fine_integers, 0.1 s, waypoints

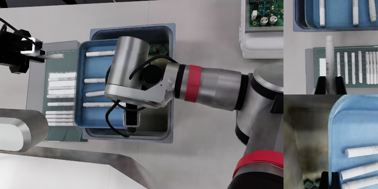R 240 31 154, -1 23 -97, -4 97 23, 2. L 326 317 216, 6 -36 -93, -100 -4 -5, 12. Camera 134 -186 856, 13 26 -96, 7 -96 -26
23979,3143,15402,689,-31120,-3611,244,32570,31707,21567,20705,-20075,4414,1232

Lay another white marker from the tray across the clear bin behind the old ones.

24026,3065,15404,697,-31167,-3646,0,32403,33361,18346,20511,-19753,3928,584
